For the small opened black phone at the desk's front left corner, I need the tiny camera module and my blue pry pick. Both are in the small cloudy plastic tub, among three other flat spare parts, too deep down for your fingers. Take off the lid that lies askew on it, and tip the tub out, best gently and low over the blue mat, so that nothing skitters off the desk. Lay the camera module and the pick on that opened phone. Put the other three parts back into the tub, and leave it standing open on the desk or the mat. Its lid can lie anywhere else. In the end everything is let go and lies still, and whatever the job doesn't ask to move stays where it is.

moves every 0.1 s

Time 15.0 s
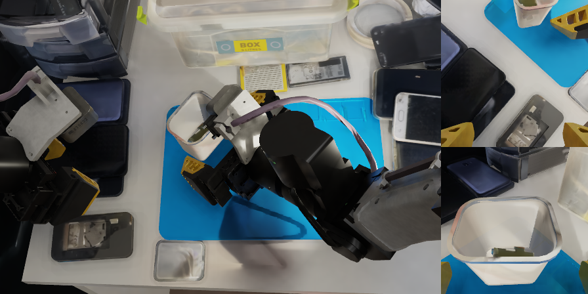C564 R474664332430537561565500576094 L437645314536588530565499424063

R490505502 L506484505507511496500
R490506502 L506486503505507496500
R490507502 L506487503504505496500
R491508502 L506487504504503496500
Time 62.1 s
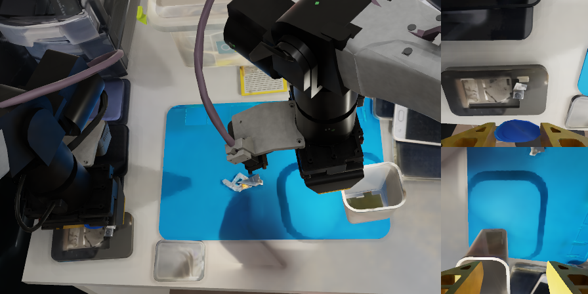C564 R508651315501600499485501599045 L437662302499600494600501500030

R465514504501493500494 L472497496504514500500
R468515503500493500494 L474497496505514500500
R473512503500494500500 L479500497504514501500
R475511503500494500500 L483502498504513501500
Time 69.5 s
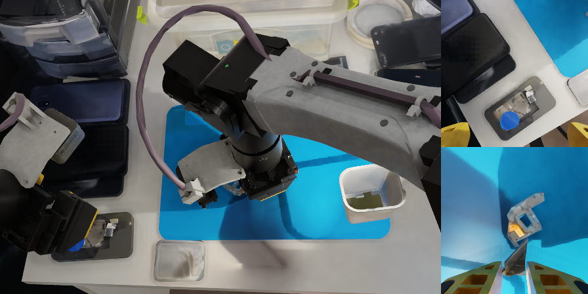C564 R492670318500600500463500593016 L434645306522591535583501445069

R532417492502508503500
R535430491501509502500
R534444492501509502500
R526459492501507502500
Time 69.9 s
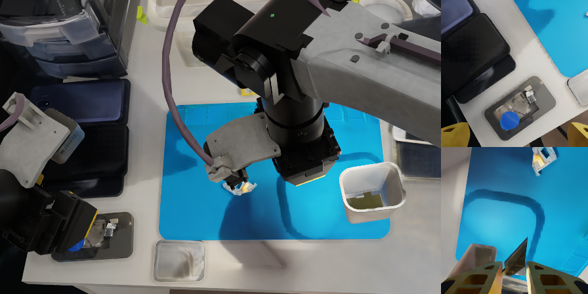C564 R503655316503600498469503595016 L434645306522591535583501445069

R527466490502507502500
R530469488503508504500
R532470488504508504500
R530471491505508505500
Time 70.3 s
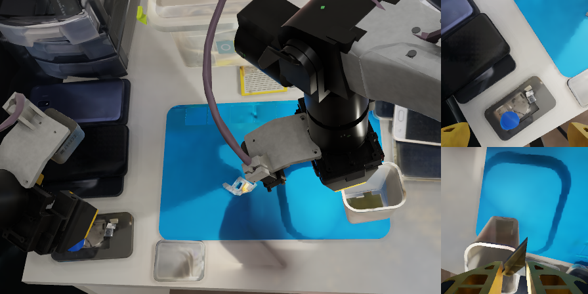C564 R515651312506600495476507597016 L434645306522591535583501445069

R524475493505506505500
R521479493505506505500
R517480494505505505500
R515481494505505505500
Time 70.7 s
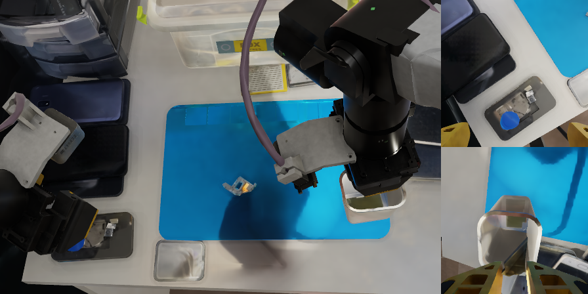C564 R523651310505600495481506598016 L434645306522591535583501445069

R512483496505505505500
R510485496505504505500
R507488497505504504500
R504489497505504504500
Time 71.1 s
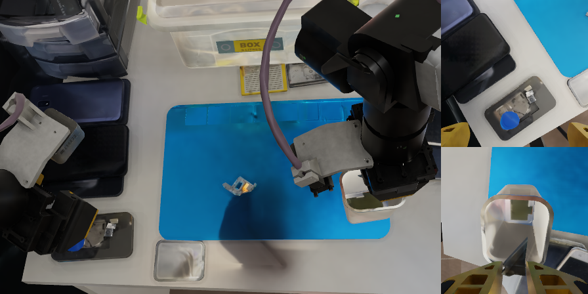C564 R526653309505600495483506598016 L434645306522591535583501445069

R501490499505504504500
R500490499505504505500
R500488500505504505500
R500488499504504504500
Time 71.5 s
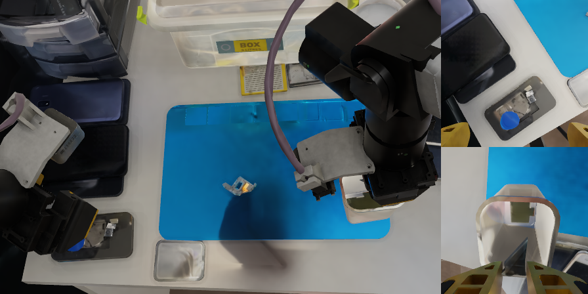C564 R527655308505600495485506599016 L434645306522591535583501445069

R498488499505504505500
R498489499505504505500
R498486499504503504500
R498483499504503504500
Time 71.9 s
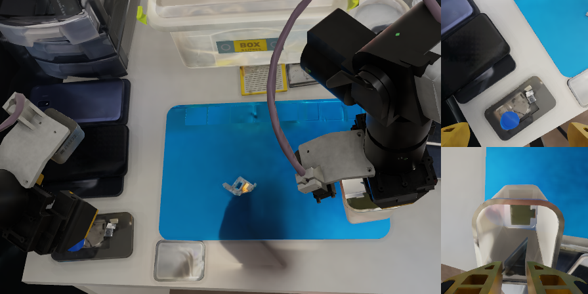C564 R527657308505600495486506599016 L434645306522591535583501445069

R497482500505502505500
R497482500504502504500
R497482500504502504500
R497482500504502505500
R497483501504502504500
R497487500503501503500
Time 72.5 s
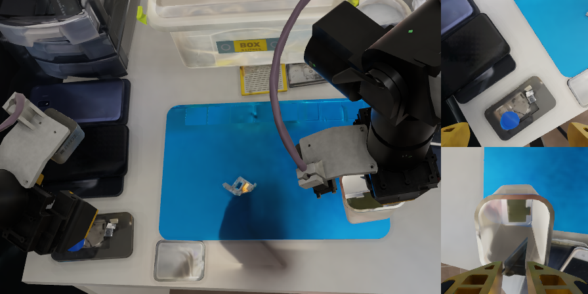C564 R527654309502600498488502599016 L434645306522591535583501445069

R498494500
R498497500
R498498500
R498498500
R499498500
R499498500
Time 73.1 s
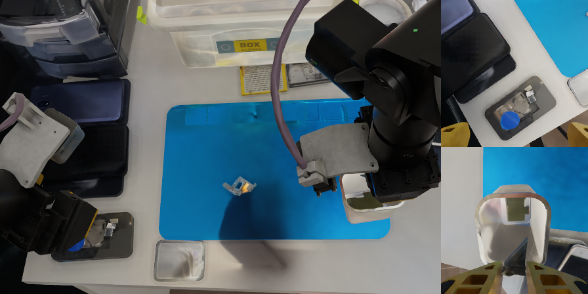C564 R527653309502600499489501599016 L434645306522591535583501445069

R499498500
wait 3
R497504500500498501500
R495509500500496501500
R496513499499496500500
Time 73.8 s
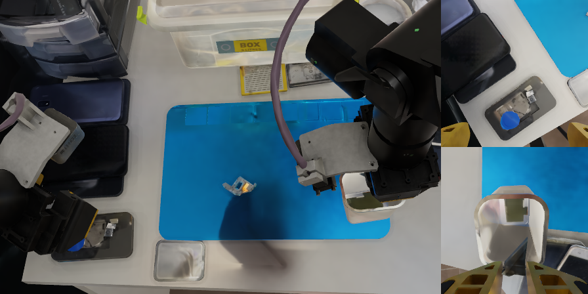C564 R526653309501600500488500599016 L434645306522591535583501445069

R497518498499497500500
R500522495498497499500
R502526493496497497500
R503522492496497497500
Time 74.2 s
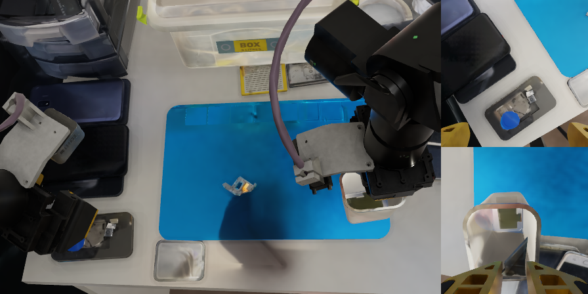C564 R525655310498600503488497599016 L434645306522591535583501445069

R503519493496497497500
R503518492496497497514
R503517492496497497507
R503517492496497497500
